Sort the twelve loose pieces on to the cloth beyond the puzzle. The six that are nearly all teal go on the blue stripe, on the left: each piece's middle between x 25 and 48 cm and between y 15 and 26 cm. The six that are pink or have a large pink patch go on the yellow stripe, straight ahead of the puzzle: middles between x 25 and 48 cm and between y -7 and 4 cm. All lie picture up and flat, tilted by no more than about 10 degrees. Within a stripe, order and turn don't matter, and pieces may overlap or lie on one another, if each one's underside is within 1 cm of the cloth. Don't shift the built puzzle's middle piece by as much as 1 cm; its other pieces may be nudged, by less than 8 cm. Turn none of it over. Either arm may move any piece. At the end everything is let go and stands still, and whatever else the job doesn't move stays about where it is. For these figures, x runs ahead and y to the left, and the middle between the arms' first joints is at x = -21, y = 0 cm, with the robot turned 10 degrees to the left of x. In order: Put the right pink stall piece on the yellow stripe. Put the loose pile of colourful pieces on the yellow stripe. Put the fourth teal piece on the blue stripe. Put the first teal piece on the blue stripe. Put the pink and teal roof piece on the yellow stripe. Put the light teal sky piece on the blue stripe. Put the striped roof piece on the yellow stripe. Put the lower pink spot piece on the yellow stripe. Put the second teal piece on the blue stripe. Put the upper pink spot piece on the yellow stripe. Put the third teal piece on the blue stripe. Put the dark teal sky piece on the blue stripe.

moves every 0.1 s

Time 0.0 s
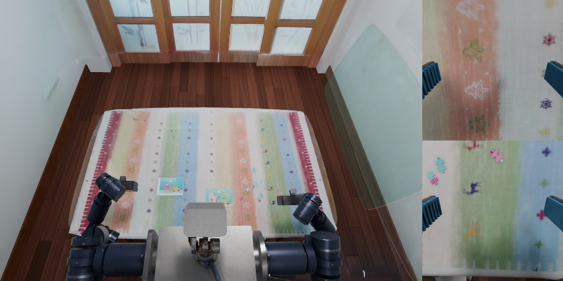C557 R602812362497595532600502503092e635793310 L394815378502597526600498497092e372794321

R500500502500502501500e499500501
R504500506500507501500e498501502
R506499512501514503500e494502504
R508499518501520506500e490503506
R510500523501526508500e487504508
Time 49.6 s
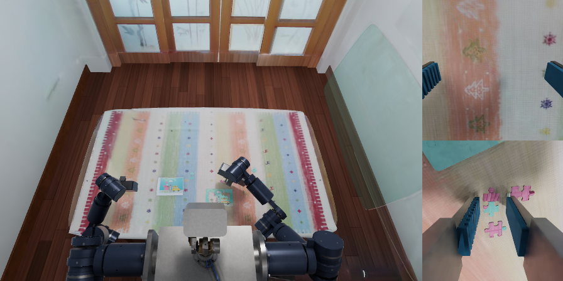C557 R529837399483598512410480539023e578783336 L394816378502597526600498497092e372794321

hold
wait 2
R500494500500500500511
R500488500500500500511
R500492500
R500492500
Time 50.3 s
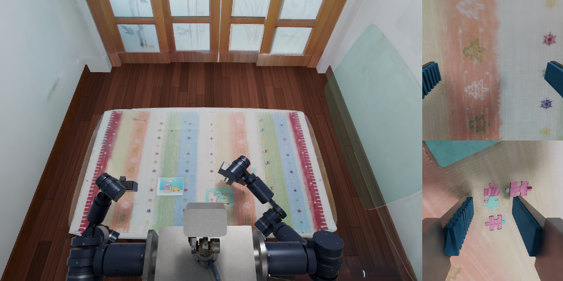C557 R529835399484598512410481539035e578783337 L394816378502597526600498497092e372794321

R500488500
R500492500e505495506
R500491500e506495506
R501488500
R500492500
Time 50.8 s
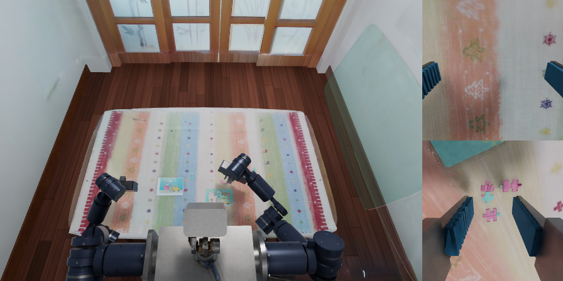C557 R529829399484598512410481539035e580781339 L394816378502597526600498497092e372794321

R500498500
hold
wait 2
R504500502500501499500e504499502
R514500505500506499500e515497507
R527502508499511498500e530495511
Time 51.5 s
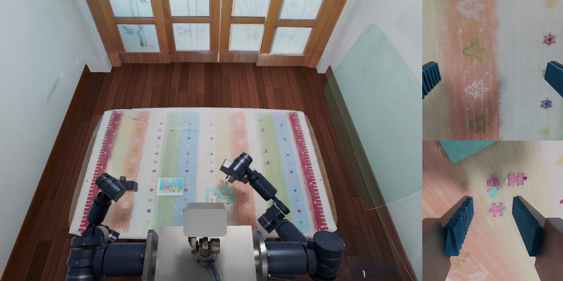C557 R533829400486598512413482546035e584779341 L394816378502597526600498497092e372794321

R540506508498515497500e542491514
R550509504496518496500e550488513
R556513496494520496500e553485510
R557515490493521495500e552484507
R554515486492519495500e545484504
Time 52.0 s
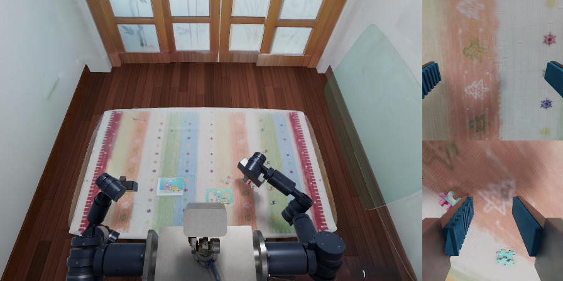C557 R559835398496600505434494575035e608773347 L394816378502597526600498497092e372794321

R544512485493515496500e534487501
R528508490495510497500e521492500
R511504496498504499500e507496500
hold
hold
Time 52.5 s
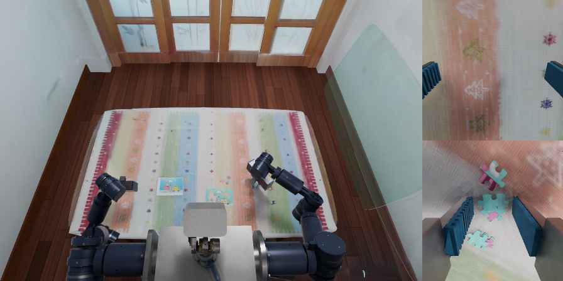C557 R569838395500600500443500582035e617770347 L394816378502597526600498497092e372794321

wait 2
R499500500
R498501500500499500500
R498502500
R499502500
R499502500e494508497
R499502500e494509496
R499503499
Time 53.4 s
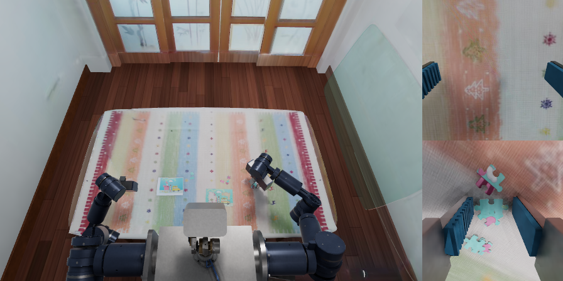C557 R568839395500600500443500582035e615772346 L394816378502597526600498497092e372794321

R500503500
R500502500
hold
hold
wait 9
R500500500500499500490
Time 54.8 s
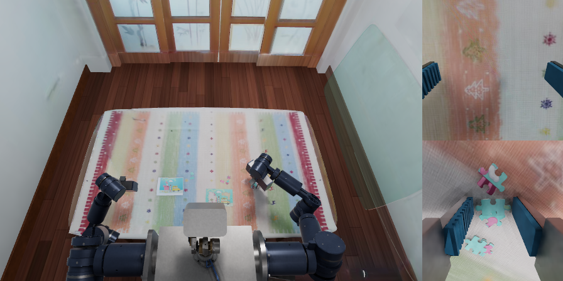C557 R568840395500600500442500582032e615772346 L394816378502597526600498497092e372794321

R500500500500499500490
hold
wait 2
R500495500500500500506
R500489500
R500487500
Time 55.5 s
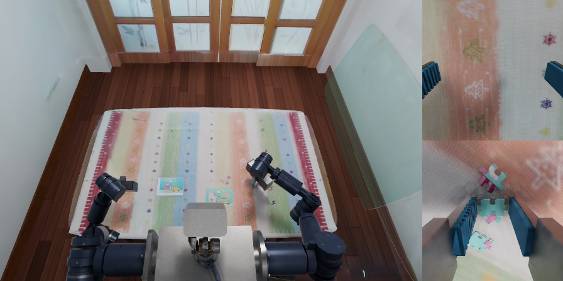C557 R568837395500600500442500581028e615772346 L394816378502597526600498497092e372794321

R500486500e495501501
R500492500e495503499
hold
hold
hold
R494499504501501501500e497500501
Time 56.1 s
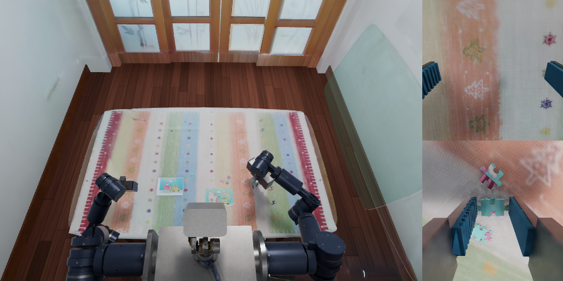C557 R568834395500600500442500582028e613772346 L394816378502597526600498497092e372794321

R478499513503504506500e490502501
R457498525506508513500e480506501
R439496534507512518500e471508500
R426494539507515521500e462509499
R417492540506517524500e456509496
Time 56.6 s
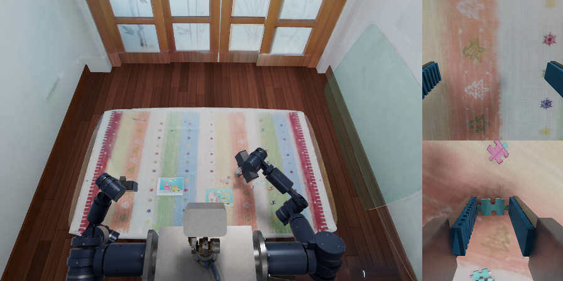C557 R539832411472595514464476590028e600775346 L394816378502597526600498497092e372794321

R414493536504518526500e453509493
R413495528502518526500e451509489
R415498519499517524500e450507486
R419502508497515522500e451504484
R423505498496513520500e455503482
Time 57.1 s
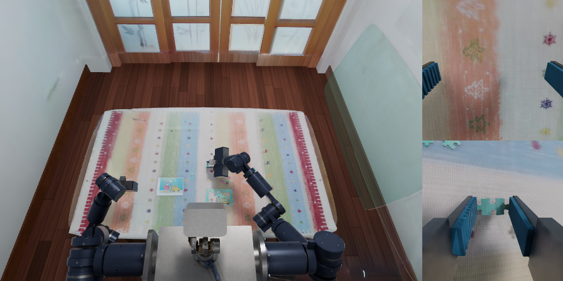C557 R495831422441575528508470595028e575778340 L394816378502597526600498497092e372794321

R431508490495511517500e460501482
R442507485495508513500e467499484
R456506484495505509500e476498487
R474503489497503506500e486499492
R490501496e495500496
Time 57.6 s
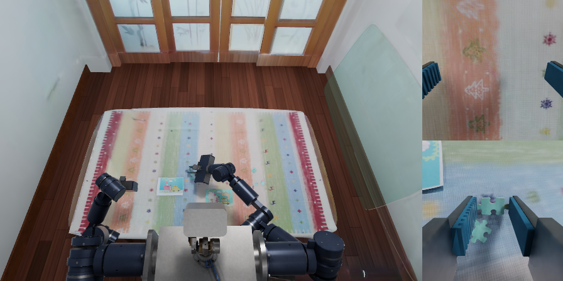C557 R472834416431566530523481595028e561778333 L394816378502597526600498497092e372794321

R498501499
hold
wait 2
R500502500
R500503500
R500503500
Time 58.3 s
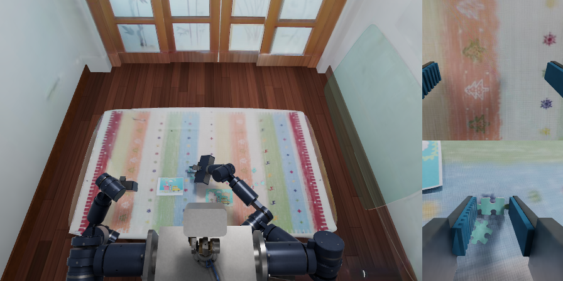C557 R472835416431565530524481595028e561778332 L394816378502597526600498497092e372794321

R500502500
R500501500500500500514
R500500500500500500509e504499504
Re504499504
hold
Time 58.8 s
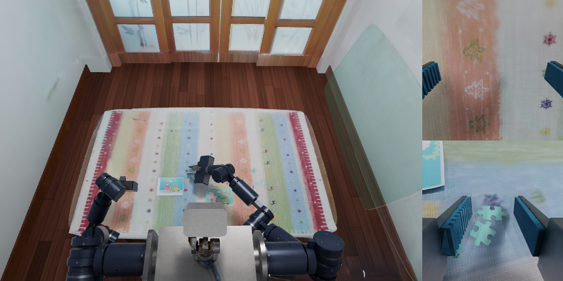C557 R472835416431565530523481595037e562778333 L394816378502597526600498497092e372794321

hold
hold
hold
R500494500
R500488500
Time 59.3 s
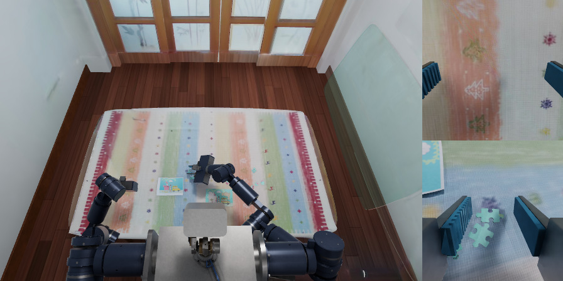C557 R471833416430565530524481595037e562778333 L394816378502597526600498497092e372794321

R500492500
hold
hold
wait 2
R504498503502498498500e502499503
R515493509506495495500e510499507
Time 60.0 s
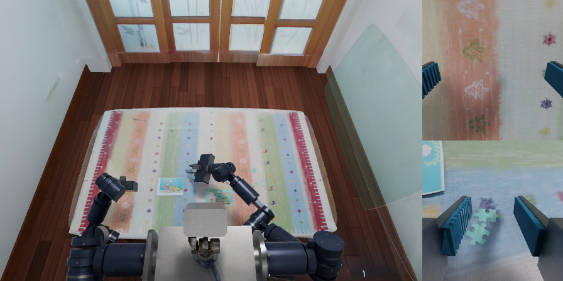C557 R473832417431566530521478595037e564778334 L394816378502597526600498497092e372794321

R529487516511491492500e520499512
R541483519515486487500e528498517
R550482517517482483500e536495520
R557484509518477479500e542493521
R562491498518473475500e547491520
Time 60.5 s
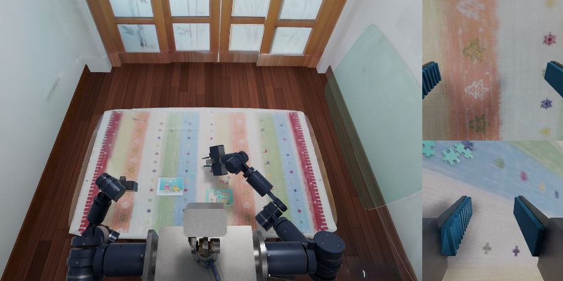C557 R497823423442576530478450584037e581776343 L394816378502597526600498497092e372794321

R566500486515469472500e550488517
R572510475511467470500e551486515
R577517466506466470500e551485511
R581524458501466470500e548484507
R581525454497468472500e545484504
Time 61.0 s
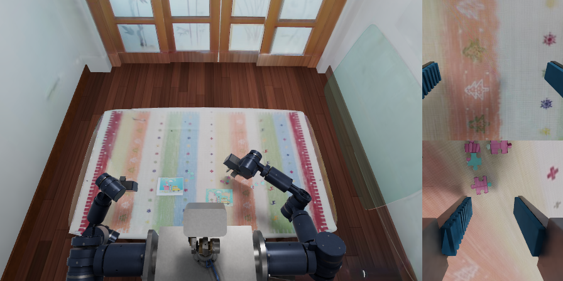C557 R536831406475596514412471539037e606768350 L394816378502597526600498497092e372794321

R577522454494472476500e540486501
R568517458493478480500e533489498
R552512467493484485500e524491498
R531507480495491492500e514494499
R512502493498497497500e506498499
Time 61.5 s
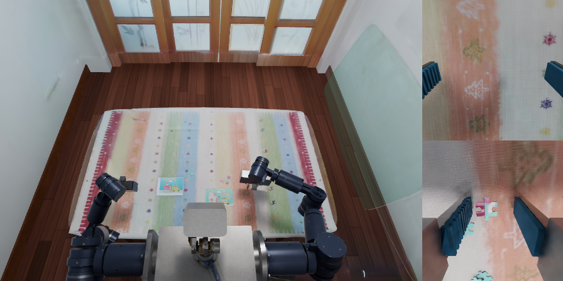C557 R563838390499600500401499510037e619763350 L394816378502597526600498497092e372794321

R503500499
hold
hold
hold
R500501500500500500492
R500502500500500500492
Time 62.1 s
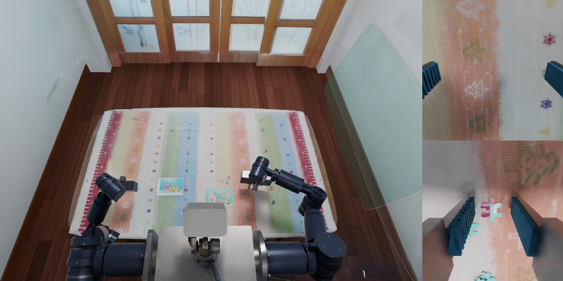C557 R564838390500600500401500510031e619764350 L394816378502597526600498497092e372794321

R500503499
R501503500e497514493
R501502500e495517492
R500502498
R500502499
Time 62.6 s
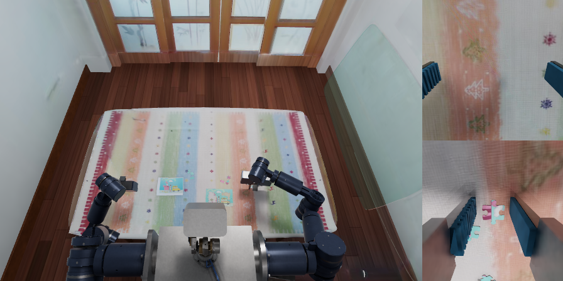C557 R564839390500600500400500510030e618768348 L394816378502597526600498497092e372794321

R500503500
R500503500
R500502500e496511495
Re496510495
hold
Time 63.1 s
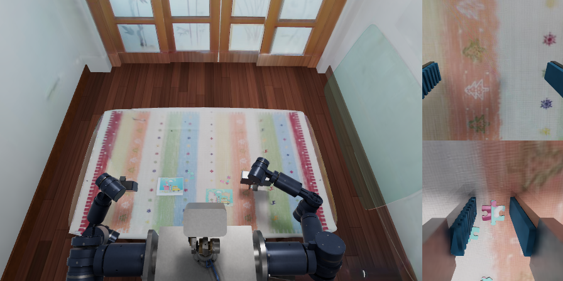C557 R564840390500600500400500510030e616770346 L394816378502597526600498497092e372794321

hold
hold
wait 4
R500500500500500500485e497507496
R500500500500500500485e497506497
R500501499500500500495
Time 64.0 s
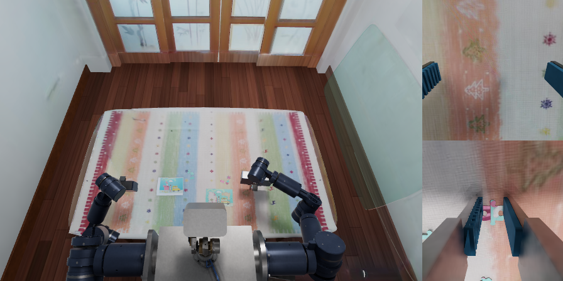C557 R564840390500600500400500510018e616772346 L394816378502597526600498497092e372794321

hold
hold
hold
R500495500500500500507
R500489500
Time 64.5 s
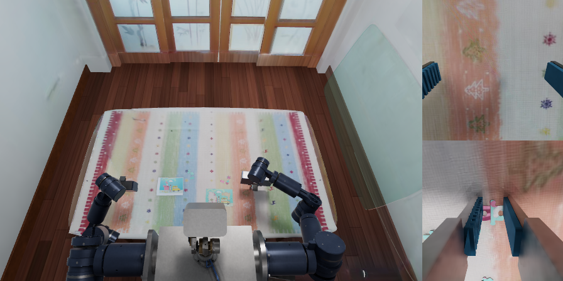C557 R564839390500600500400501510018e616772346 L394816378502597526600498497092e372794321

R500487501
R500486501
R500491500e497503499
R500497500e497506497
hold
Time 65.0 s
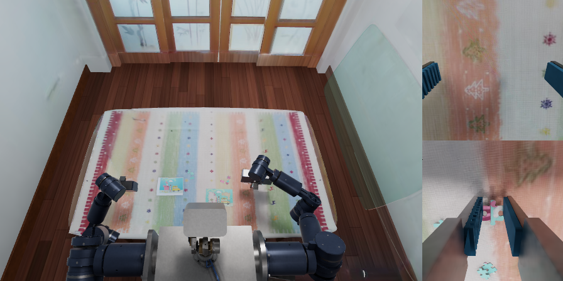C557 R564834390500600500400500510018e614771346 L394816378502597526600498497092e372794321

hold
hold
R493500504501498501500e495502500
R474500514504494504500e480505501
R451500524506489507500e462508502
R433500526507484508500e446508501
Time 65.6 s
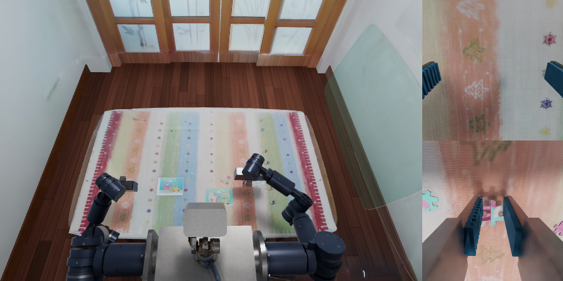C557 R550834397493600506400494497018e604773346 L394816378502597526600498497092e372794321

R423501521507482507500e438507497
R422503512507481506500e436504492
R429505502506481504500e443503488
R444505495503485503500e454500488
R465503494501491502500e472499492
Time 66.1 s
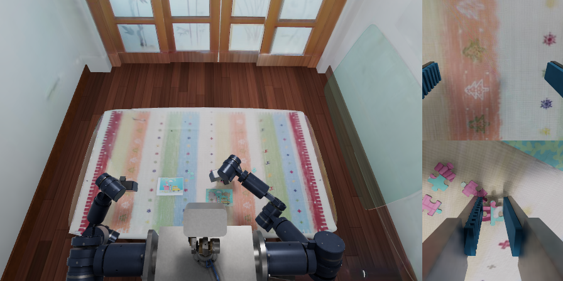C557 R516836400482598511407487465018e576775342 L394816378502597526600498497092e372794321

R487502497501496500500e489500496
R498501499
R500500500
hold
hold
R500503500
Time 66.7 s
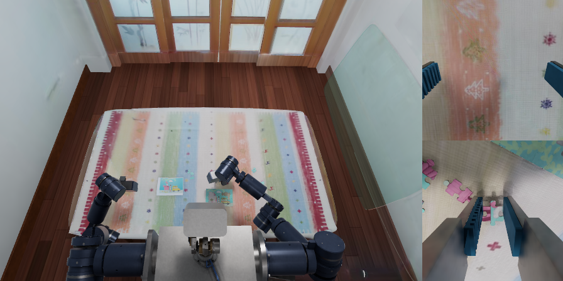C557 R514836400482598512408487463018e574775341 L394816378502597526600498497092e372794321

R500505500
R500503500500500500514
R500501500500500500509
hold
hold
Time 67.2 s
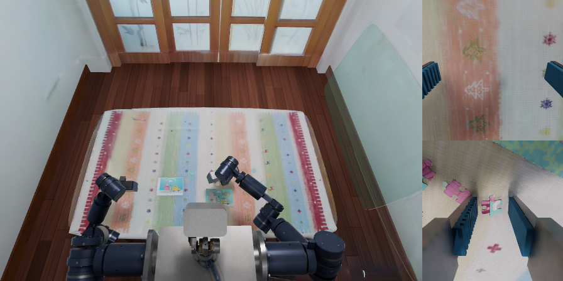C557 R514837400482598512408487463028e574775341 L394816378502597526600498497092e372794321

hold
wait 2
R500494500
R500488500
R500486500
R500486500
